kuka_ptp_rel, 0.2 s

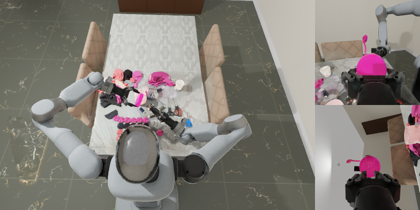R joints -168 -41 70 107 161 7 -69, 412 -28 266, 51 81 28, 5 29 -95, 24. L joints -29 -37 85 -82 -73 -9 67, 457 56 293, -19 -89 -41, -98 21 1, 96. Camera -140 -50 1361, 47 -1 -88, 2 -100 2

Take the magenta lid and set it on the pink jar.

R: PTP_REL {A1 2.37, A2 4.16, A3 -2.16, A4 0.98, A5 -2.26, A6 -2.68, A7 -0.53}
L: PTP_REL {A1 -1.46, A2 -6.52, A3 0.13, A4 8.00, A5 7.51, A6 4.52, A7 2.48}
L: GRIP(55.3)
